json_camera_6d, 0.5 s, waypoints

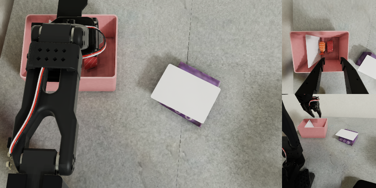R -75 -79 640, 3 -13 99, 100 -1 -3, 24. Camera 675, 0 -35 -94
{"arm": {"position": [-0.075, -0.079, 0.640], "rotation": [-0.009, -0.992, -0.127, 1.000, -0.005, -0.030], "gripper": 0.024}}

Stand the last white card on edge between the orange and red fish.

{"arm": {"position": [-0.008, -0.028, 0.617], "rotation": [-0.615, -0.772, -0.159, 0.753, -0.516, -0.409], "gripper": 0.014}}
